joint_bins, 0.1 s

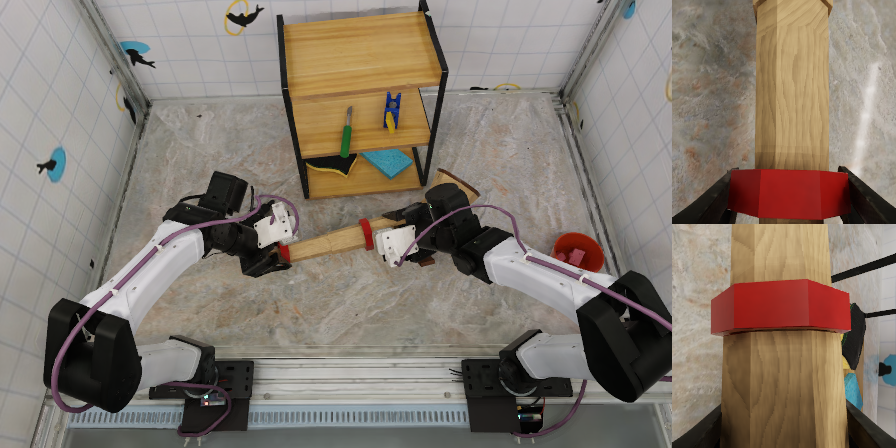R joints 33 74 35 -1 -16 -75, 277 -73 122, 48 62 -62, 69 17 71, 54. L joints -19 72 48 -46 29 50, 220 144 124, 13 -56 -82, -96 -27 3, 52. Camera -179 5 951, 49 3 -87, 0 -100 -4

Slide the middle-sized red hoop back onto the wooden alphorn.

128 128 128 128 129 128 108 128 129 128 128 129 129 121
